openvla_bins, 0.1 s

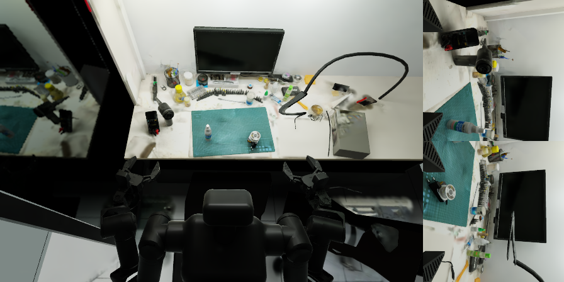R 383 77 1154, -27 -69 67, 96 -25 13, 108. L -299 80 1181, 26 -69 67, 96 23 -14, 108. Camera 1277, 0 -46 -89

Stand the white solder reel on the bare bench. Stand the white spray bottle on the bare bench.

126 127 131 126 128 128 204 132 127 131 128 129 129 170
